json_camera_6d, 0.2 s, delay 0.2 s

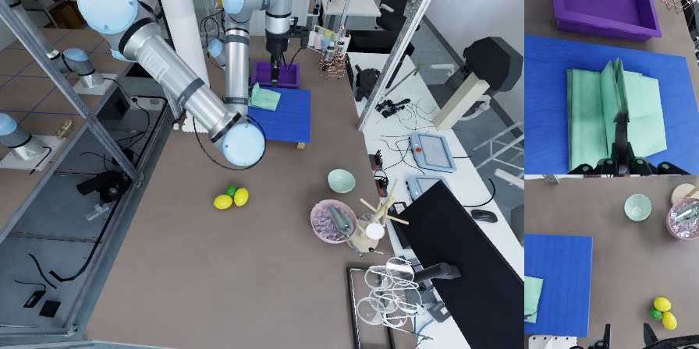R 47 -348 827, -1 57 82, -7 82 -57, 42. L -79 -514 1359, 54 44 72, 83 -10 -56, 12. Camera 1000, 1 -57 -82
{"right": {"position": [0.047, -0.348, 0.827], "rotation": [0.997, 0.065, -0.036, -0.074, 0.819, -0.570], "gripper": 0.042}, "left": {"position": [-0.079, -0.514, 1.359], "rotation": [0.176, -0.892, 0.417, 0.826, -0.097, -0.556], "gripper": 0.012}}

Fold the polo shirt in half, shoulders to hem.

{"right": {"position": [0.047, -0.347, 0.826], "rotation": [0.997, 0.066, -0.038, -0.075, 0.819, -0.569], "gripper": 0.042}, "left": {"position": [-0.089, -0.538, 1.339], "rotation": [0.200, -0.866, 0.458, 0.900, -0.022, -0.435], "gripper": 0.050}}
